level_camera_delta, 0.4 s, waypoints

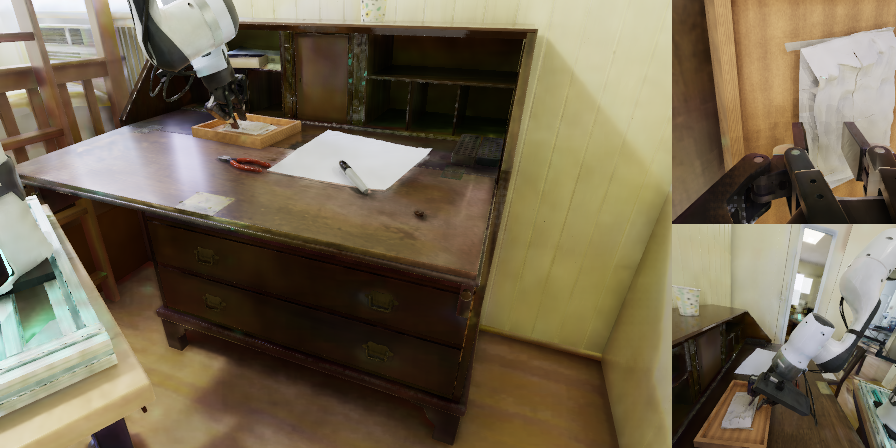R -241 259 1023, 19 91 37, 43 -42 80, 26. Camera 302, 0 47 88, 100 -1 0

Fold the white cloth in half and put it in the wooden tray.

R505419508478499512499
